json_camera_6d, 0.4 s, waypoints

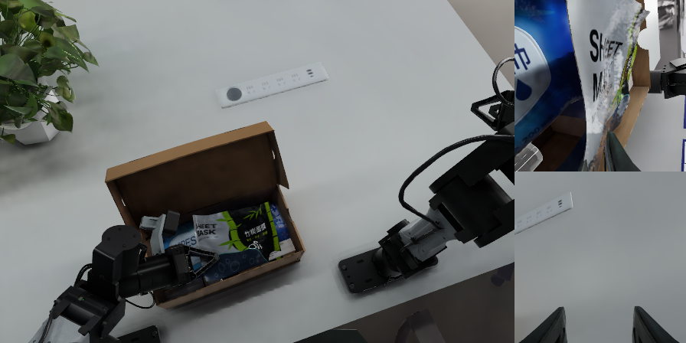R 414 -112 696, -38 -28 88, 91 5 41, 44. L -89 162 728, 82 -11 56, 50 -34 -80, 11. Camera 827, 0 -42 -91
{"right": {"position": [0.414, -0.112, 0.696], "rotation": [0.155, -0.958, -0.242, 0.913, 0.045, 0.406], "gripper": 0.044}, "left": {"position": [-0.089, 0.162, 0.728], "rotation": [-0.276, -0.934, 0.226, 0.498, -0.340, -0.798], "gripper": 0.011}}

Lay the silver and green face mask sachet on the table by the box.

{"right": {"position": [0.414, -0.112, 0.696], "rotation": [0.155, -0.958, -0.241, 0.913, 0.045, 0.405], "gripper": 0.044}, "left": {"position": [-0.083, 0.138, 0.671], "rotation": [-0.362, -0.856, 0.369, 0.425, -0.504, -0.752], "gripper": 0.000}}
